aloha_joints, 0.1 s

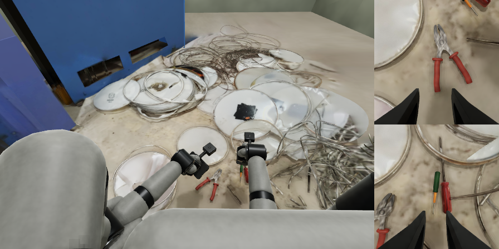R joints 15 -11 5 -101 -19 58 1, 513 -216 188, 47 -19 -86, -18 -98 12, 23. L joints 0 19 -38 -98 -7 50 -21, 461 -4 189, 32 -40 -86, -78 -62 -1, 35. Torso joints 139. Base. Camera 64 60 873, 70 1 -71, 1 -100 0
[0.001, 0.335, -0.665, -1.714, -0.130, 0.866, -0.363, 0.39, 0.266, -0.189, 0.090, -1.755, -0.323, 1.012, 0.025, 0.25, 0.139, 0.000, 0.000, 0.000]

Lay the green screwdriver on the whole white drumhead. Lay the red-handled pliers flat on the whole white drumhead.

[0.001, 0.335, -0.665, -1.714, -0.130, 0.866, -0.363, 0.39, 0.266, -0.189, 0.090, -1.755, -0.323, 1.012, 0.025, 0.27, 0.124, 0.000, 0.000, 0.000]
